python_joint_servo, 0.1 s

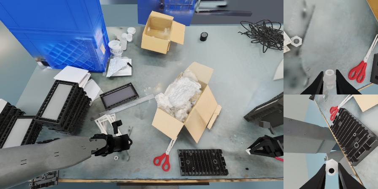R joints 31 -61 -6 92 -31 -41 91, 289 -413 173, -19 88 -44, 45 -32 -83, 18. L joints 36 66 -88 -121 118 7 -32, 330 130 95, 25 -46 -85, 7 -87 49, 18. Torso joints -102. Base. Head 0 58. Camera 160 62 819, 53 1 -85, 2 -100 0
right.servo_j([0.538, -1.064, -0.112, 1.613, -0.549, -0.710, 1.586])
right.gripper.move(0.018)
left.servo_j([0.628, 1.144, -1.536, -2.115, 2.054, 0.116, -0.559])
left.gripper.move(0.018)
torso.move(-0.102)
base.move(0.000, 0.000, 0.000)
head.move(0.000, 1.016)

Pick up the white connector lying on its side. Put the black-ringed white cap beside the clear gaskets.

right.servo_j([0.512, -1.094, -0.020, 1.640, -0.666, -0.722, 1.525])
right.gripper.move(0.013)
left.servo_j([0.624, 1.168, -1.530, -2.122, 2.048, 0.107, -0.509])
left.gripper.move(0.013)
